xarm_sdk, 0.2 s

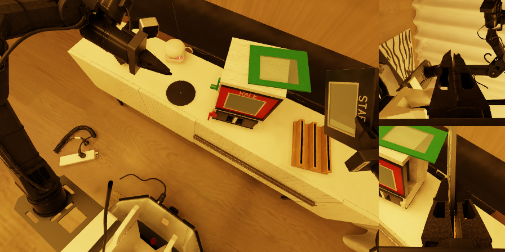R 476 -244 607, 82 52 -25, 57 -80 20, 4. L 385 166 583, 14 -94 -31, 3 -31 95, 0. Camera 183 -33 919, 32 21 -92, 54 -84 0
right.set_servo_cartesian([476.0, -244.0, 606.9, 140.1, -71.4, 73.6])
right.set_gripper_position(33)
left.set_servo_cartesian([385.1, 166.5, 582.8, 108.1, -0.9, 8.0])
left.set_gripper_position(0)

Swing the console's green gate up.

right.set_servo_cartesian([503.0, -272.2, 593.5, 152.0, -68.3, 57.9])
right.set_gripper_position(0)
left.set_servo_cartesian([392.3, 166.4, 576.6, 108.3, -6.4, 7.0])
